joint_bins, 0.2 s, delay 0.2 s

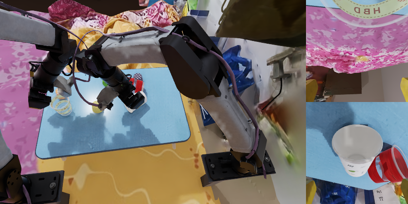R joints 55 137 107 -68 19 -67, 289 5 104, 19 -29 -94, 83 55 0, 94. L joints -17 119 74 -69 -38 54, 301 324 132, -12 68 -72, -98 -17 -1, 94. Camera -101 -4 662, 52 -11 -84, -12 -99 6

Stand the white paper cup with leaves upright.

129 130 131 127 128 129 255 131 126 127 129 127 131 254
